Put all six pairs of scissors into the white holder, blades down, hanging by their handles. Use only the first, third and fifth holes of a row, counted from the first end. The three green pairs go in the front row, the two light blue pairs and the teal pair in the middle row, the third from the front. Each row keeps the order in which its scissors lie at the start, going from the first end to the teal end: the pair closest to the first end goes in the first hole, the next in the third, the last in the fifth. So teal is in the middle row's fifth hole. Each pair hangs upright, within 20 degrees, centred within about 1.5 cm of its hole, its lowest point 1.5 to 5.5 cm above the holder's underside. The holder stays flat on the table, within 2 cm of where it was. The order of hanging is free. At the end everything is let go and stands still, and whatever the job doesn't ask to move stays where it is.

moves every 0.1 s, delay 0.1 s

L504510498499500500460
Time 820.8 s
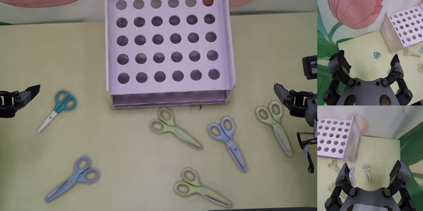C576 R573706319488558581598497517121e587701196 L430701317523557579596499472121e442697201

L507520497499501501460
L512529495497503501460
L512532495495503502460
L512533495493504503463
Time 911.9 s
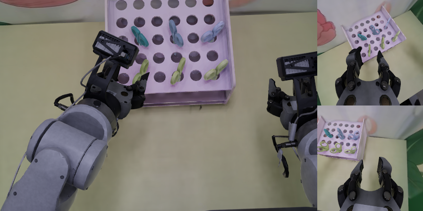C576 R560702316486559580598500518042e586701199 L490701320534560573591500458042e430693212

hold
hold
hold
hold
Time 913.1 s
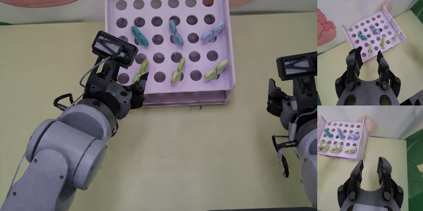C576 R560702316486559580598500518042e586701199 L489701320534560573591500458042e430693212

done
